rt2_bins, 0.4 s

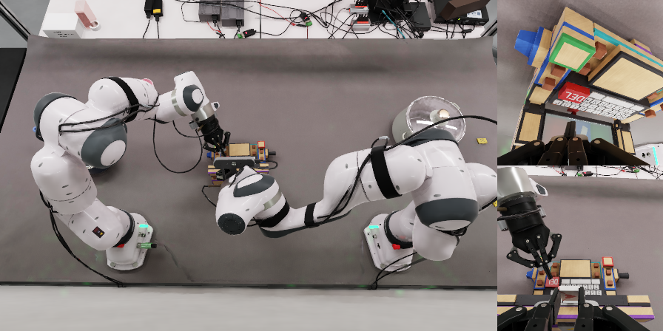R 196 78 253, 70 1 -72, 3 -100 2, 24. L 294 142 110, -61 -38 -69, 54 -84 -1, 0. Camera -154 26 1214, 34 1 -94, 1 -100 -1

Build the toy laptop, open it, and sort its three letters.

0 128 128 128 128 128 128 255 128 128 128 128 128 128 255
